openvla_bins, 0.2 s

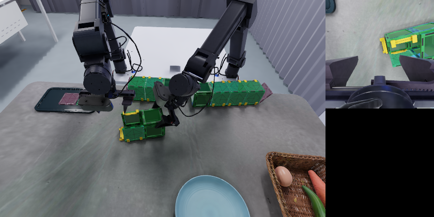R -174 7 590, -1 71 70, 100 4 -2, 87. L -27 31 634, -67 59 44, 19 72 -67, 81. Camera 560, 1 -69 -73

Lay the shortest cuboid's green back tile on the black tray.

145 139 122 128 110 108 255 128 128 128 128 128 128 144
